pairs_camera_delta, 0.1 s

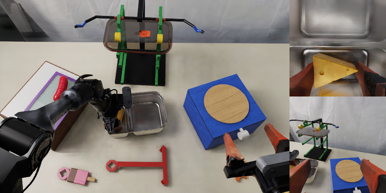R 229 84 555, -19 -75 63, 98 -19 8, 89. L -97 78 901, 27 45 85, 15 85 -50, 65. Camera 849, 0 -50 -86

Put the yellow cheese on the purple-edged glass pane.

R: position x=+0 y=+0 z=+0 rotation rx=+0.0 ry=-0.1 rz=+0.0 grip=+1 | L: position x=-3 y=-20 z=-26 rotation rx=+0.8 ry=-0.1 rz=+0.0 grip=-5
